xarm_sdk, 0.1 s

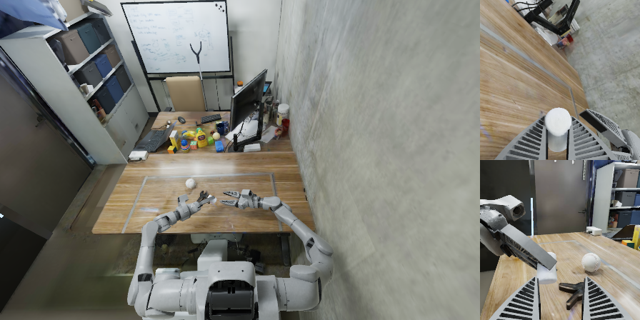R 578 96 170, 30 93 -21, 95 -31 1, 56. L 578 176 160, 64 -69 -34, -18 -56 81, 26. Camera -113 -42 1262, 68 2 -73, 0 -100 -3
right.set_servo_cartesian([578.4, 95.7, 170.4, 178.7, -77.7, 73.5])
right.set_gripper_position(399)
left.set_servo_cartesian([578.3, 176.1, 159.6, 112.9, -28.9, 31.5])
left.set_gripper_position(185)

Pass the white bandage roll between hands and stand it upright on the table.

right.set_servo_cartesian([577.3, 85.7, 174.3, 178.7, -78.1, 73.9])
right.set_gripper_position(407)
left.set_servo_cartesian([582.1, 221.2, 148.1, 122.5, -37.6, 26.1])
left.set_gripper_position(131)
